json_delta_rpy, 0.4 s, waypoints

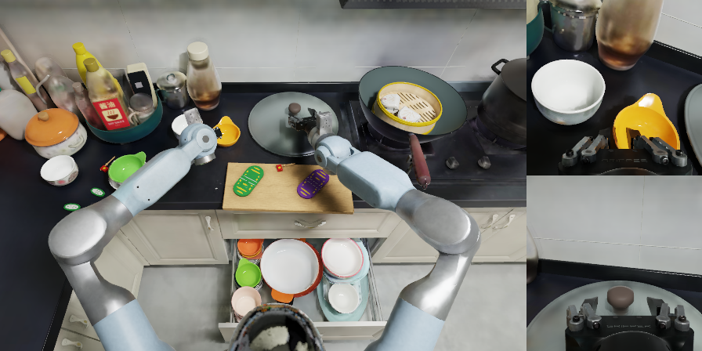R 835 -110 110, 92 24 -32, 25 -97 0, 70. L 767 200 59, 72 4 -70, 26 -94 21, 23. Camera 2 18 891, 58 0 -82, 0 -100 0

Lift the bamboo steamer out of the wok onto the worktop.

{"right": {"position": {"x": -2.9, "y": 0.3, "z": -10.5}, "rotation": {"roll": -0.5, "pitch": 1.2, "yaw": 0.1}}, "left": {"position": {"x": -10.7, "y": -1.6, "z": 13.6}, "rotation": {"roll": -0.1, "pitch": 0.1, "yaw": -0.1}, "grip": 0.24}}
